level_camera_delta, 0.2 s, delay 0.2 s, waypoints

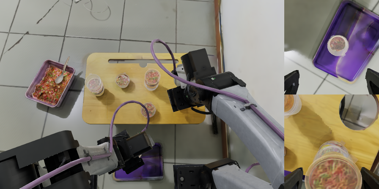R 145 628 198, -7 97 23, 96 0 29, 68. L -32 772 37, 17 98 12, 50 2 -87, 81. Camera 717, 1 95 31, 100 -1 0

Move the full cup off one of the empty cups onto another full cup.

R500501501501501501491 L443404535496473505501
